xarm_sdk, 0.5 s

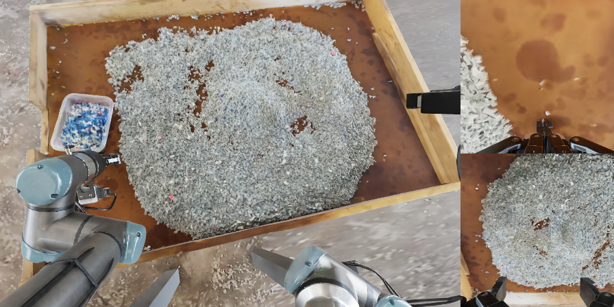R 382 -367 424, 50 0 -87, 0 100 0, 88. L 518 281 12, 42 -1 -91, 4 100 0, 3. Camera 252 19 730, 28 -14 -95, -20 -98 9
right.set_servo_cartesian([381.6, -367.1, 423.8, -179.9, 30.0, -179.7])
right.set_gripper_position(850)
left.set_servo_cartesian([517.8, 280.8, 12.4, 179.7, 25.0, 177.9])
left.set_gripper_position(30)

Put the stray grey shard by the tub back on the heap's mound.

left.set_servo_cartesian([516.2, 281.4, 15.5, 179.8, 25.0, 177.9])
left.set_gripper_position(3)
